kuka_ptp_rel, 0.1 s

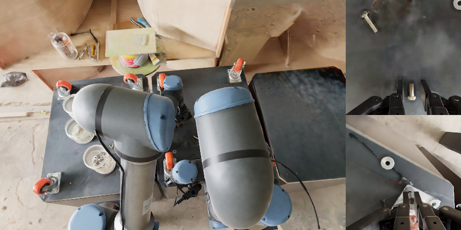R joints 0 -115 -159 9 82 239, 167 -4 32, 13 9 -99, -50 86 1, 9. L joints -109 -126 -113 -40 83 144, 426 -41 21, -19 -6 -98, -28 96 0, 25. Camera -16 11 1074, 43 -3 -90, -10 -100 -2

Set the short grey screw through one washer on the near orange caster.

R: PTP_REL {A1 0.00, A2 -0.62, A3 0.01, A4 0.61, A5 0.00, A6 0.00}
R: GRIP(0.0)
L: PTP_REL {A1 0.00, A2 -0.05, A3 0.00, A4 0.06, A5 0.00, A6 0.00}
L: GRIP(24.6)
